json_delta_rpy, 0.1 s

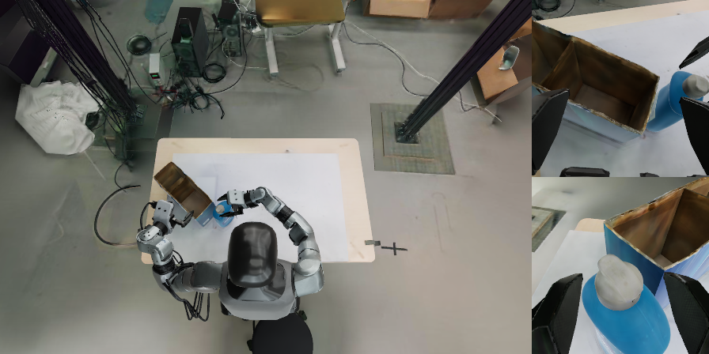R 248 150 187, -20 91 -37, 98 21 -2, 55. L 222 279 257, 75 -33 -57, -36 -93 6, 82. Camera -17 -9 1191, 37 0 -93, 3 -100 2

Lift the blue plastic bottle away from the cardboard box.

{"right": {"grip": 0.62}}
